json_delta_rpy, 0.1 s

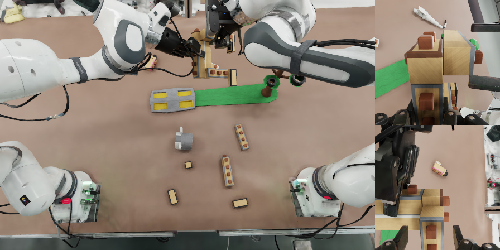R 459 -66 434, 36 36 -86, 91 7 41, 59. L 413 -22 376, 6 -77 -63, -30 -62 73, 31. Camera -94 18 1032, 35 1 -94, -1 -100 -1

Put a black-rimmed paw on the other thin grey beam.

{"right": {"position": {"x": -18.9, "y": -2.4, "z": 0.2}, "rotation": {"roll": 0.2, "pitch": 0.8, "yaw": 0.4}, "grip": 0.99}, "left": {"grip": 0.00}}
